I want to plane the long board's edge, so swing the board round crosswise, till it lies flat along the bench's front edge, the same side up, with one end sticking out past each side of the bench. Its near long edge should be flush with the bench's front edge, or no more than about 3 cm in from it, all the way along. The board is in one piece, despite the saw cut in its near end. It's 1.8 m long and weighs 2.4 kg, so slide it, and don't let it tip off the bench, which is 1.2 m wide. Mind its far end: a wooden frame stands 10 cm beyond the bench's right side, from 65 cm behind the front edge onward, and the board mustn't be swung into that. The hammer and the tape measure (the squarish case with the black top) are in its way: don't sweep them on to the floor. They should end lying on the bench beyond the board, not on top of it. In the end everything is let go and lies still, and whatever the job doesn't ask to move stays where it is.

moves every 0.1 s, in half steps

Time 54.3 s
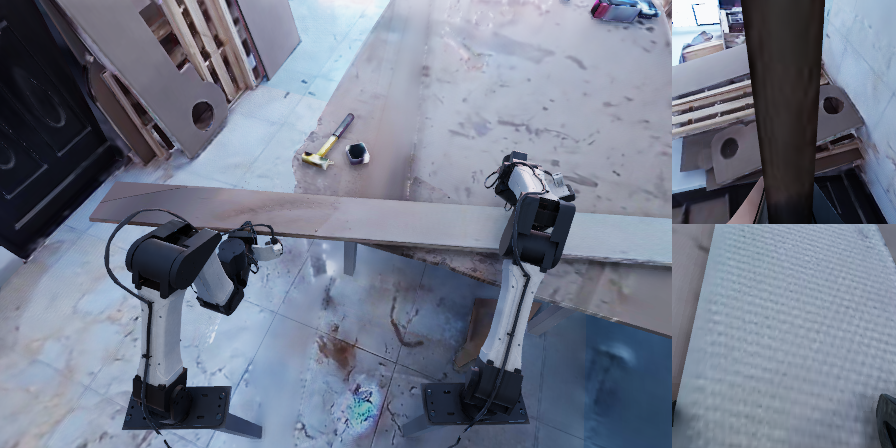C557 R646707384580556478488479403099 L436708390501523597496597477016

R481490383471528518500 L541492593517548489500
R478490384473530519500 L545488592519550488500
R476488385474530521500 L549484590519552488500
R472490391477528524500 L551482585517552489500
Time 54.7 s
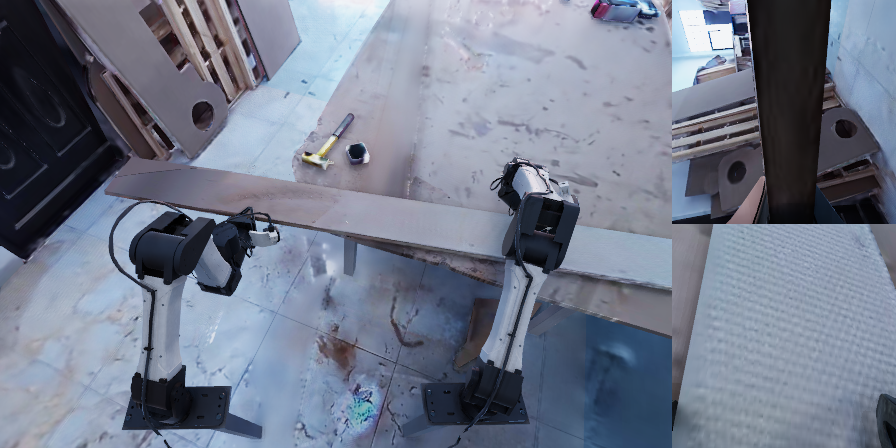C557 R645707376575558468477477405099 L435710403512519598496598482016

R471490395478526526500 L553478574513548490500
R475490411480522525500 L553476552511542489500
R475490420481520523500 L554474543510540492500
R474490429483518522500 L555476541511538489500
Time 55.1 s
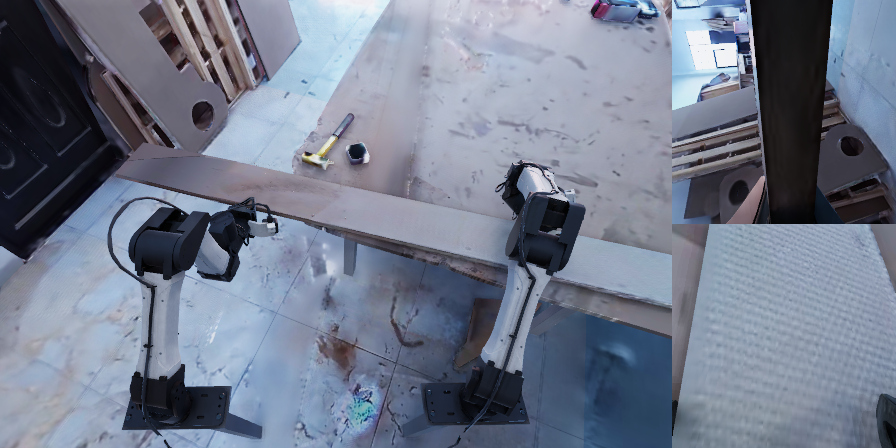C557 R643707369570560462470476408099 L436710411519518596495598482016

R474490435483514522500 L555476534511536489500
R475490437481512523500 L553476526512534491500
R476490441481510523500 L551476521510534492500
R478490444480508521500 L550476517510532492500
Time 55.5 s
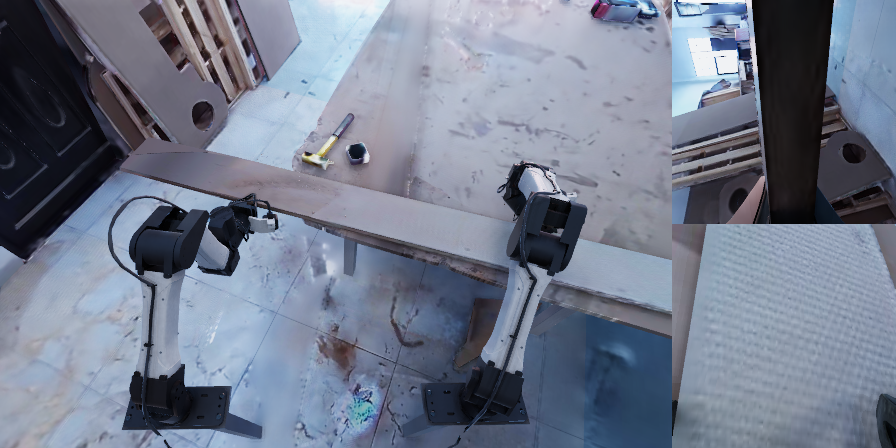C557 R643707367568561460467476409099 L436710415522518596495598483016

R479490446480508521500 L549476515512530491500
R481490452484506519500 L550482508512530491500
R480492456488506518500 L549488504512530491500
R482494460491506516500 L550492502512528491500
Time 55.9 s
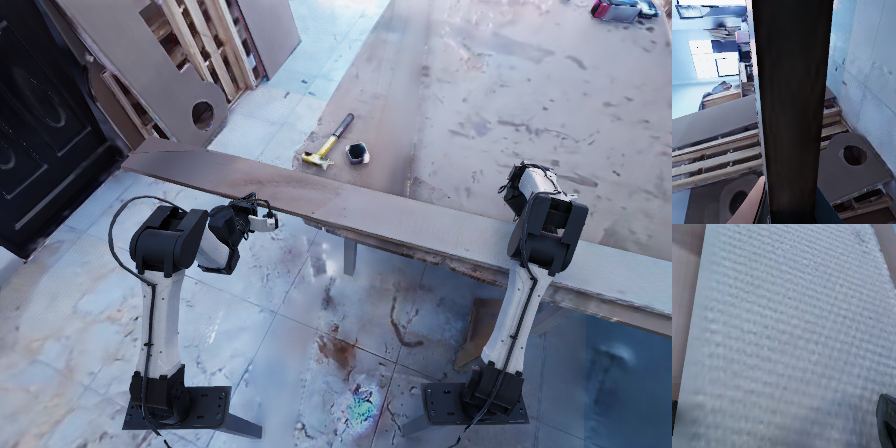C557 R643707366567562459466477409099 L436711415523518596495598483016

R484494465495504515500 L549496498510528492500
R486494469497504514500 L548500496509528490500
R486494471497504514500 L548500496507528491500
R486494471493504516500 L548500496507528491500
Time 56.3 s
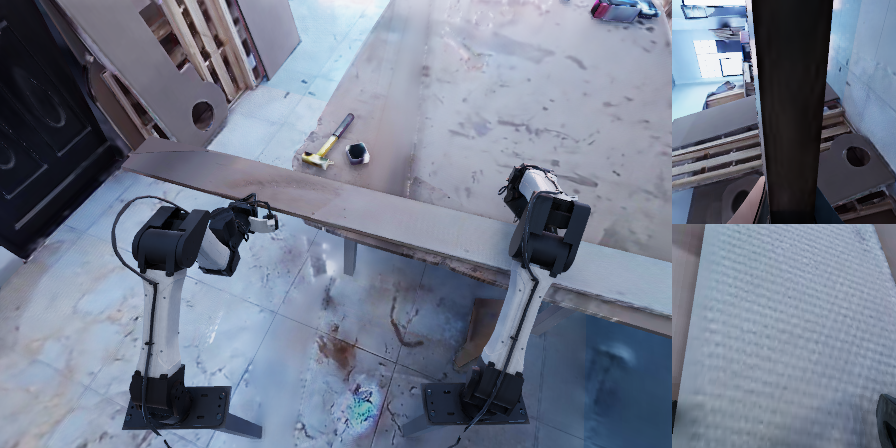C557 R642708366568562461466479408099 L436711415523516596495599485016

R486492471493504516500 L549498498505528491500
R487492473491504516500 L548498496505528491500
R486492471491504516500 L548498496505528491500
R486492471491504516500 L548498496505528491500
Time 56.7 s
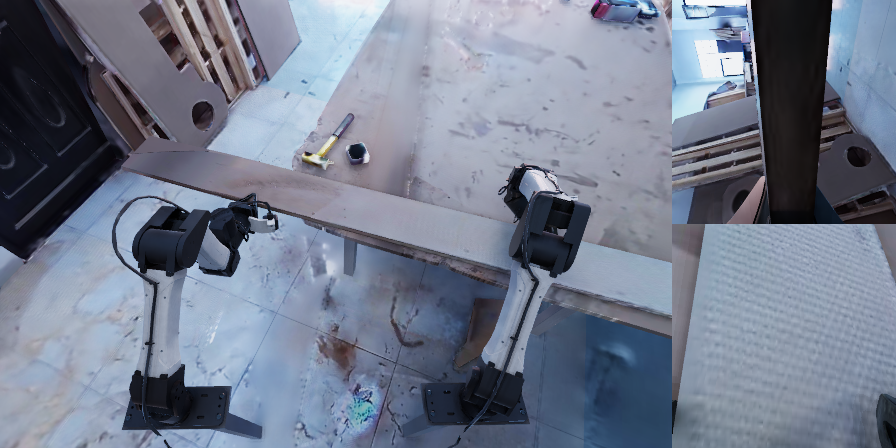C557 R642708366568562461466480408099 L436711415523515596495599486016

R486492471491504516500 L548498496505528491500
R487492473491504514500 L548498496503528492500
R487492473491504514500 L546498492502526493500
R486492475493504514500 L543498489500526494500
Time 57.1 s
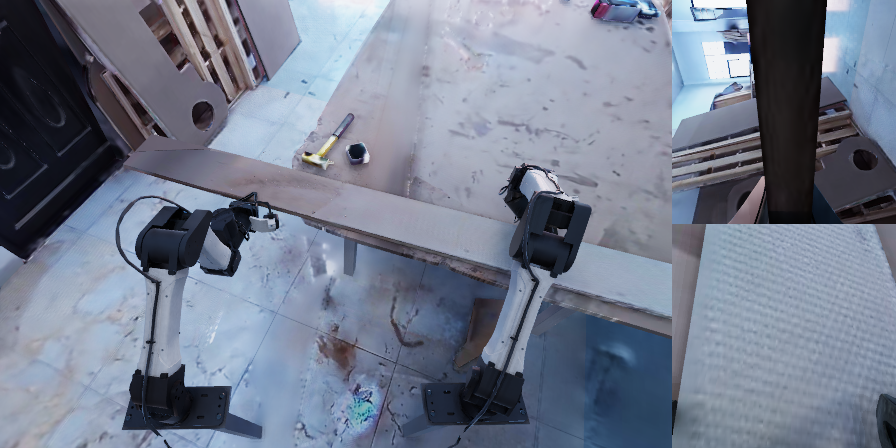C557 R642708365567563461466479408099 L437711416524513596496599488016

R486492475493502514500 L542498487498524494500
R486492475493502514500 L542498487498524494500
R486492475493502514500 L541498488499524496500
R486492475493502514500 L541498488499522496500
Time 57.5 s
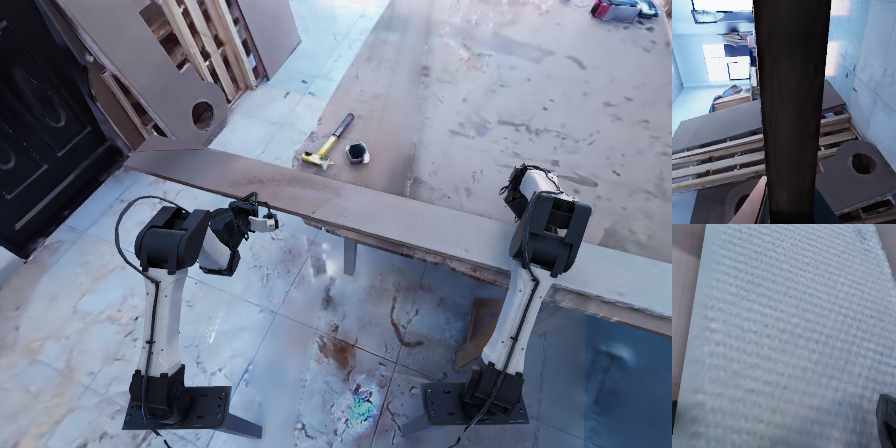C557 R642708365567563461466479408099 L437711416525513596497599488015

R486492475493502514500 L541498488499520498500
R486492475493504514500 L539498489499520498500
R486492475493502514500 L539500489499518498500
R486492475493502514500 L535500490499518498500
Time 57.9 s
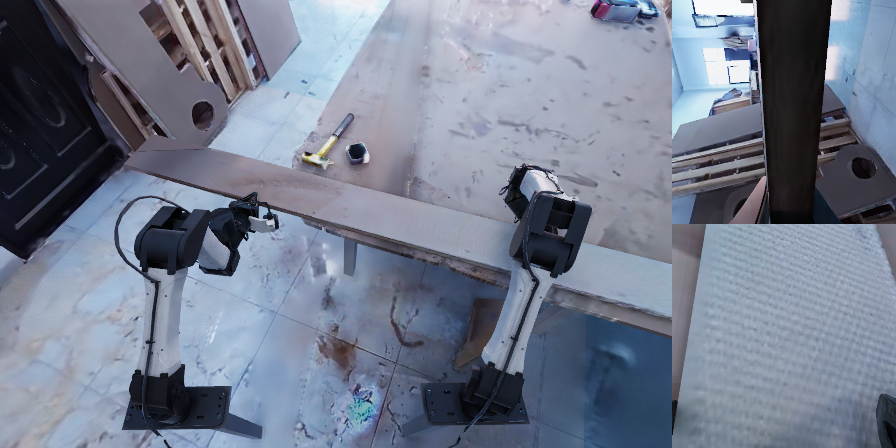C557 R642708365567563461466479408099 L438711416527513595497599488015

R486492475493502514500 L533500491499516498500
R487492477493502514500 L531498492500514500500
R486492480493502514500 L523498493500510500500
R487494484494502511500 L517500495500508500500
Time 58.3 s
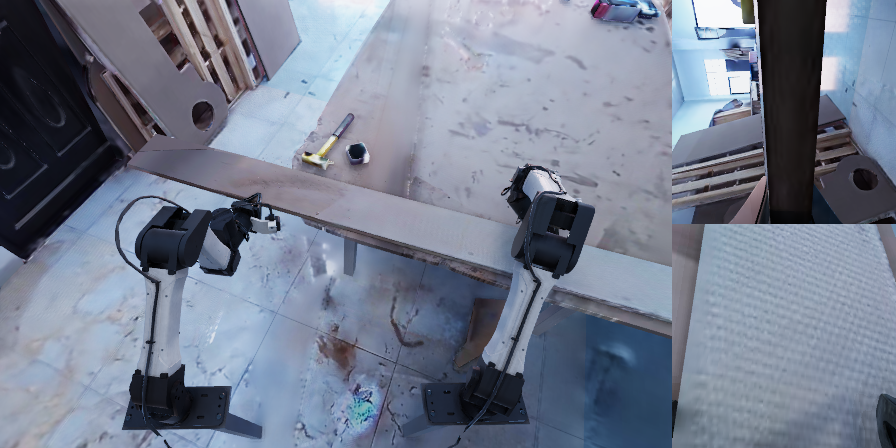C557 R642707363565564459465477409099 L441711415532513594497599488015

R487494490494500507500 L511500496
R489494494496500506500 L504500499
R490494496495500504500
R488496498 L494498500
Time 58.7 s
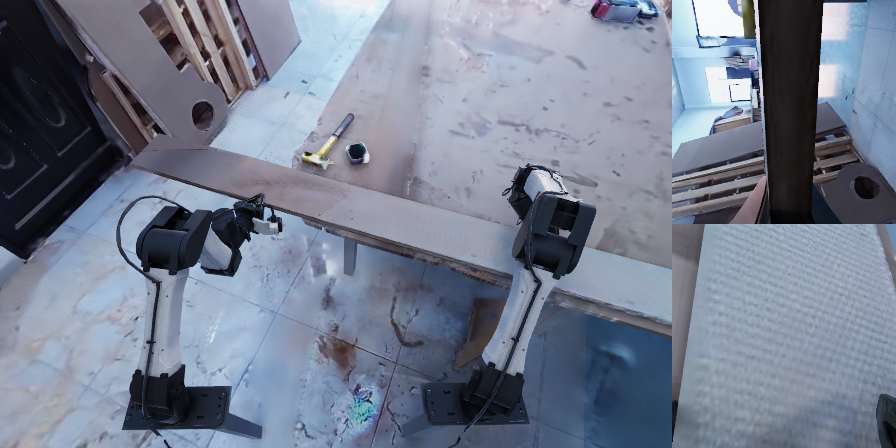C557 R642707362563565458465476410099 L443711415535513593497599488015

R490496497 L494498500
R491496499 L494500500
R491496499 L492500501
R491496499 L492500501
R492496501 L494500500
R492496501 L494500500
R491496499 L494500500
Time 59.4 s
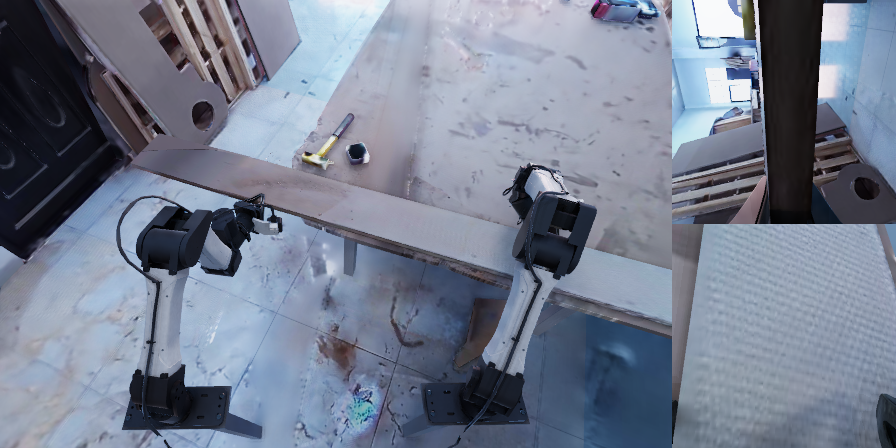C557 R642707362563566458465475410099 L443711415535513593497599488015

R492496501 L494500500
R492496501 L494500500
R492496501 L494500500
R494496502 L494500500
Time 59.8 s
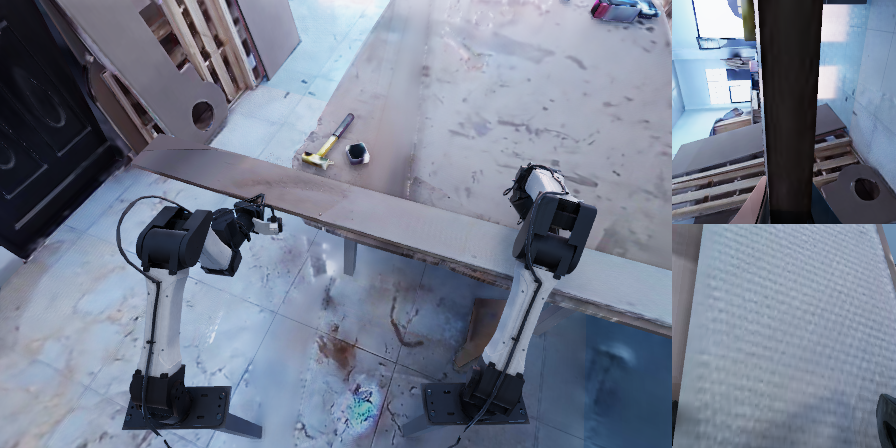C557 R642707362562566457465474410099 L443711415536513593497599488015

R496498501 L492500501
L493500503
L493500503
L493500503
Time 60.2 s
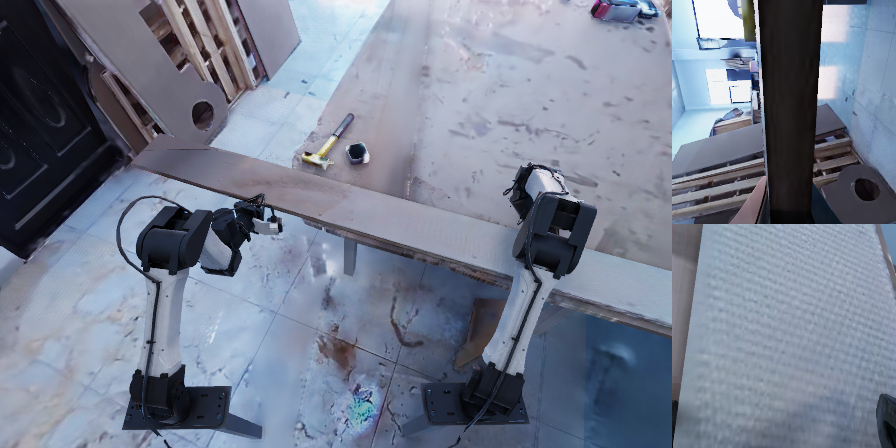C557 R642707362561566456464474410099 L443711415536512593497599488015

R507496517502498499500 L494500502500496500540
R513492532504498499500 L494500502500496500540
R516490545506498498500 L478502504497488497539
R522488560509498496500 L442508512495476498516
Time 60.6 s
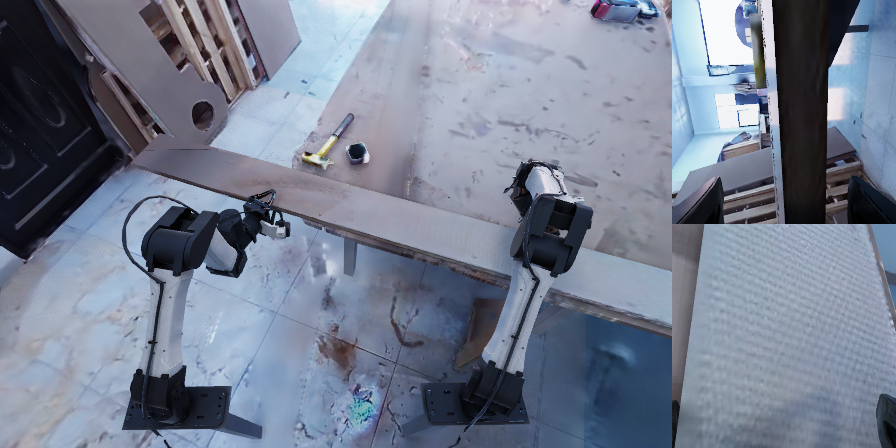C557 R642706362559564452465466412099 L452710412546510588494599491065

R516468562517498493500 L426510499491474499509
R512446564522498491500 L424510481487474501500
R510420556526494485500 L421506458478474504500
R510396548526490479500 L421498452474474506500
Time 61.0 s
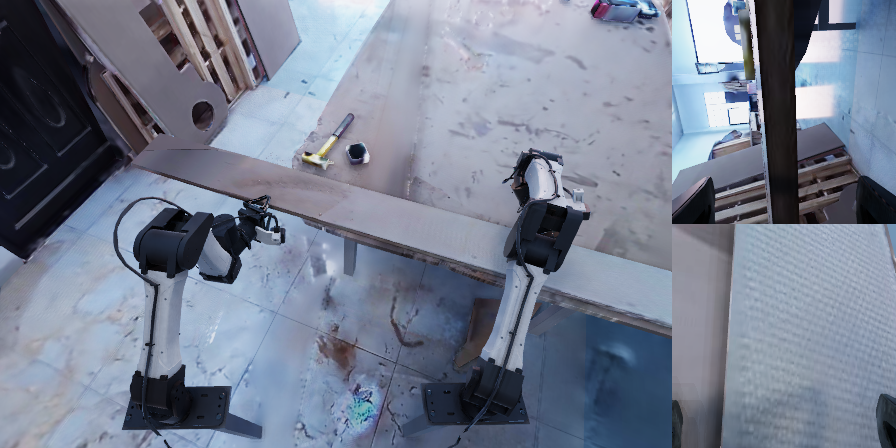C557 R641705368556568454468467411099 L448710406544516588493599486069

R509386529519488477500 L423500457473476507500
R514382520521486477500 L426498465470476510500
R520376518526484473500 L427504467463476510500
R526376522532482468500 L430502463459476512500
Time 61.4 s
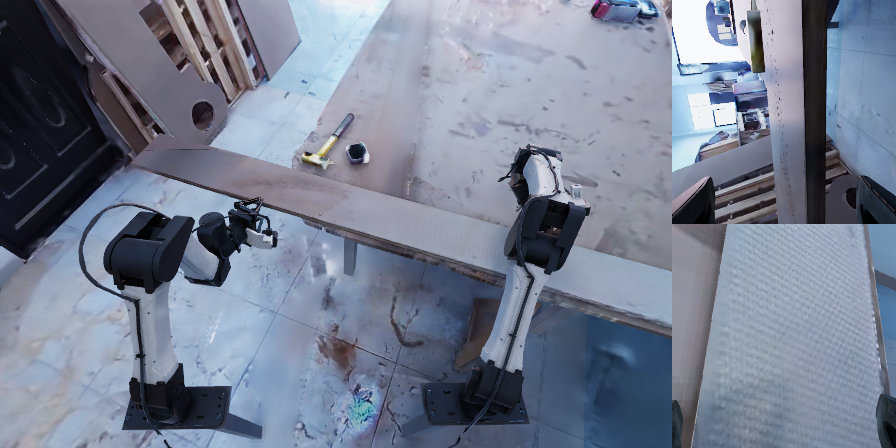C557 R637699365557568453474461412099 L445702398543524587489597479069

R534384538542480464500 L430500463458476513500
R542402557547484462500 L436524474463476510500
R545416564547490462500 L440546483467476509500
R546424566545494461500 L444566490471476507500
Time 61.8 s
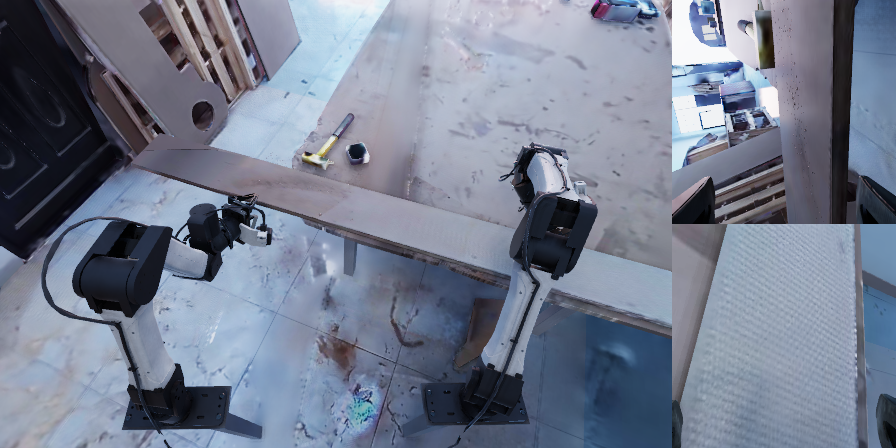C557 R636694364559569458480462409099 L443697395542531585486595473069

R543428560541496462500 L445562492474476506500
R544428556541498462500 L445550498478474504500
R543428554540498465500 L446544500480474504500
R540430551539500467500 L451538502484476504500
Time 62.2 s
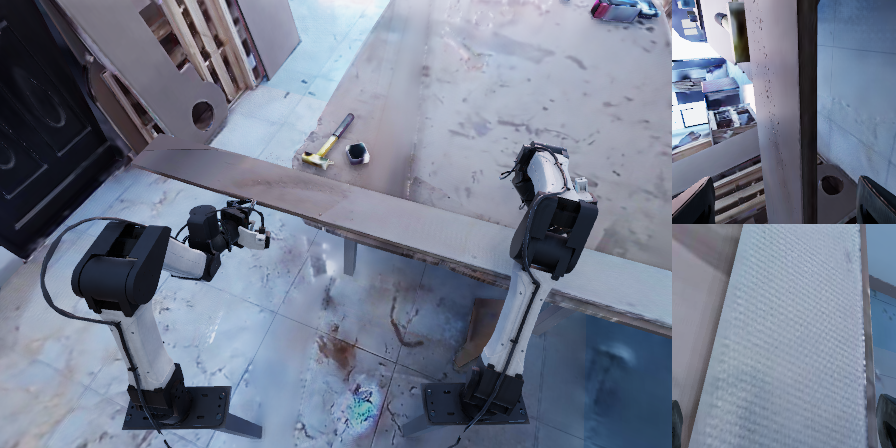C557 R638691366563568462480467408099 L440701394539537584485593466069

R535440544534500471500 L462528502490480502500
R528460538527500476500 L477518501494486500500
R521480532521500483500 L487514501496492500500
R514496525515500490500 L494510500
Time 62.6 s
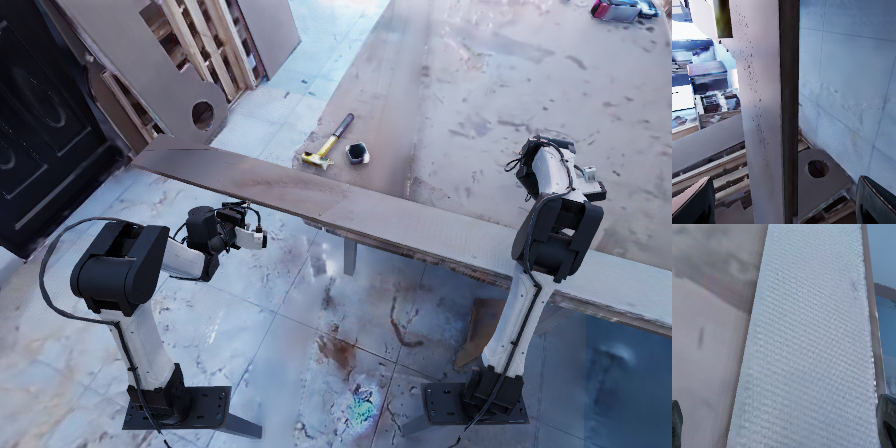C557 R641685369570565469478478405099 L436703394532540586487591462069

R509502518511502496500 L498506501
R504504511508502499500
R502504506
R500508500
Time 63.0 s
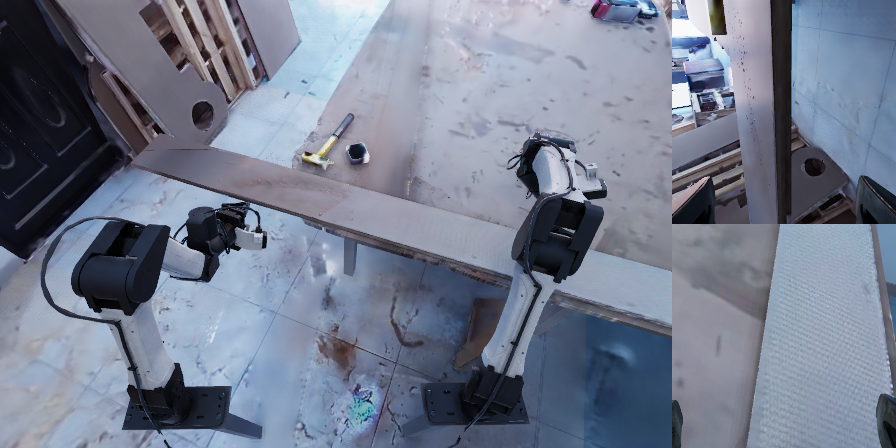C557 R642684371571564472477483404099 L436704394532541585487591461069

R499508498 L503498501
R499508496 L503496501
R499508496 L503496501
R497508497 L503496501
R497508497 L503496501
R497508497 L503496501
R499508496 L503496501
R497508497 L503496501
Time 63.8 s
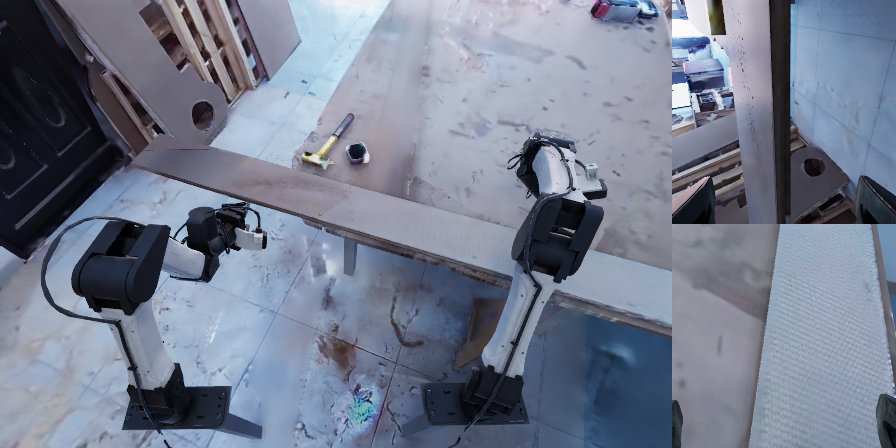C557 R642684371571564472477484404099 L436704394532541585487591461069

R497508497 L503496501
R497506499 L501496502
R499506498 L501496502
R499506498 L501496502
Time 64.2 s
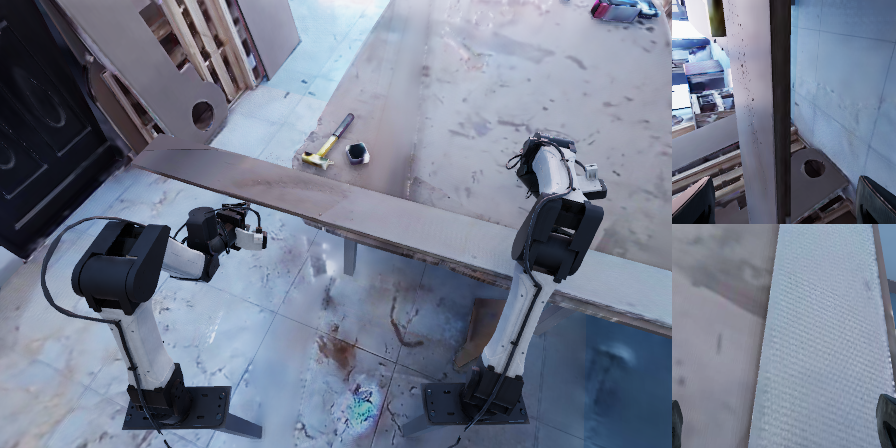C557 R642685371571565472477484404099 L436704394532541585487591461069

R499504498 L501496502
R499504498 L499496503
R499504498
R500504500
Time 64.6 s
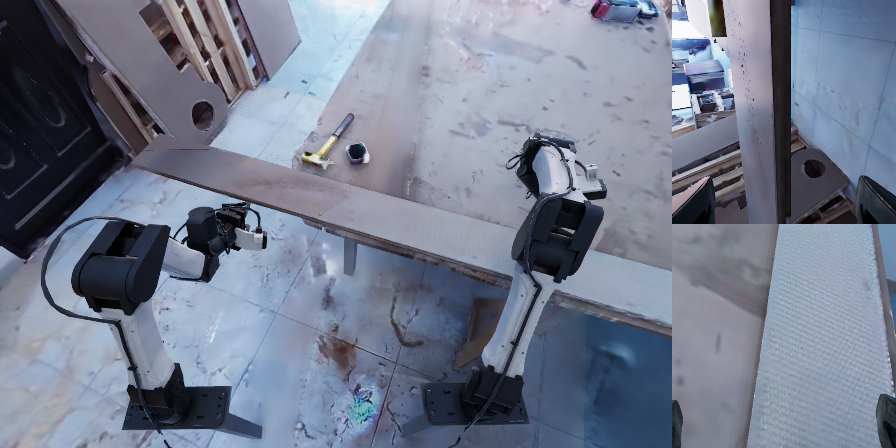C557 R642685371571565472477484404099 L436704394532541585487591461069

R500504500
R500504500
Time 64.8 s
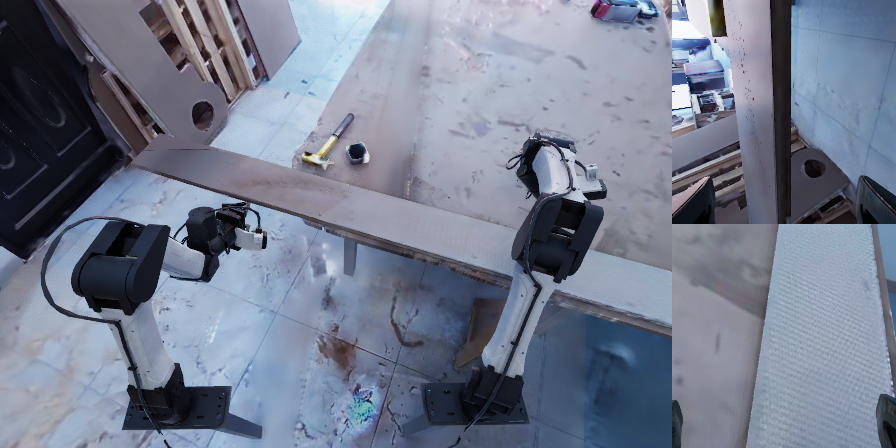C557 R642685371571565472477483404099 L436704394532541585487591461069

done
